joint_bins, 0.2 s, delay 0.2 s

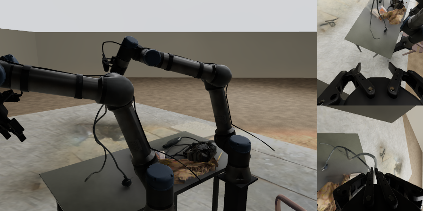R joints -25 -105 -59 -82 60 -21, 528 214 514, 60 9 -80, 79 -23 57, 8. L joints -17 -110 -57 -125 76 139, 339 728 384, 12 -42 -90, -91 -42 7, 88. Camera -721 857 743, 76 -60 -24, -62 -78 0

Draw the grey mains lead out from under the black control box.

118 115 128 142 135 114 1 128 128 128 128 128 128 255
